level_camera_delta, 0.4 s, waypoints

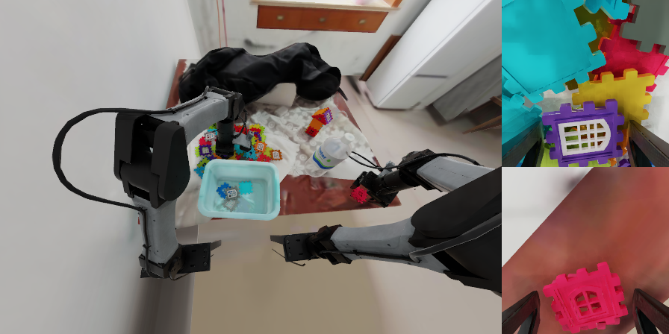R 458 535 142, 7 100 3, 68 -3 -73, 72. L -86 519 313, -11 99 -3, 0 -3 -100, 66. Camera 552, 3 91 42, 100 -4 0

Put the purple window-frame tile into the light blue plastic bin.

R500500500500500500501 L495502499499500502490
